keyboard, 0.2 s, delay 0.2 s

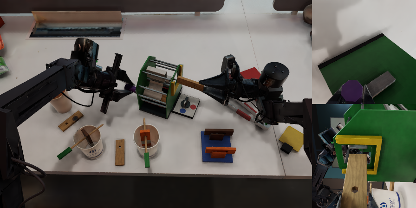R 112 592 469, -99 0 10, 0 100 0, 25. L -100 628 497, 60 72 33, 31 -60 74, 18. Camera 711, -3 82 57, 100 4 0

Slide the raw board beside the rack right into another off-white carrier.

R> a5 w3 x25 L> x13
